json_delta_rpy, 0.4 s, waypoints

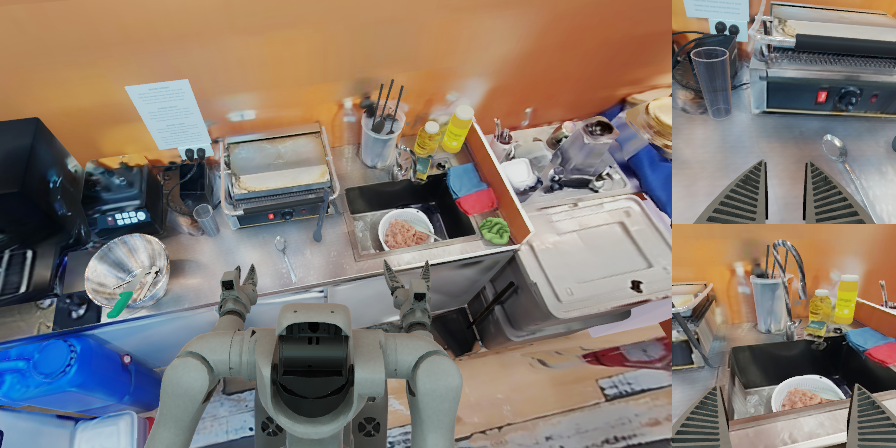R 342 -261 356, 94 -1 -35, -1 -100 0, 119. L 339 244 304, 83 6 -55, 13 -99 9, 36. Camera -161 -30 1450, 51 -1 -86, 1 -100 2

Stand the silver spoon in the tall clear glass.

{"left": {"position": {"x": 17.4, "y": -134.2, "z": -67.3}, "rotation": {"roll": 2.6, "pitch": 6.4, "yaw": 0.8}, "grip": 0.31}}
